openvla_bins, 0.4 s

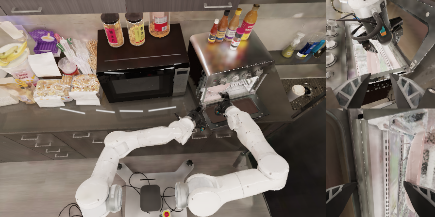R 350 -64 1227, -16 -50 85, -10 -85 -52, 75. L 224 -4 1084, 58 -45 68, -26 69 68, 32. Camera 1143, 1 -46 -89

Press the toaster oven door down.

131 136 123 126 129 127 255 128 128 129 128 128 128 108
